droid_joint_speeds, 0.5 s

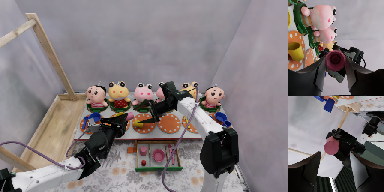R joints 19 109 100 -54 -56 88, 347 -18 258, -4 86 -51, -82 -31 -47, 61. L joints -45 76 35 41 -31 -91, 334 48 256, 97 -24 0, 0 1 100, 38. Camera -68 -24 810, 70 -3 -71, -1 -100 3

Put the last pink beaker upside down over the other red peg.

[0.10, 0.01, -0.07, 0.20, 0.04, 0.14, 0.33, 0.00, 0.00, 0.00, 0.00, 0.00, 0.00, 1.00]
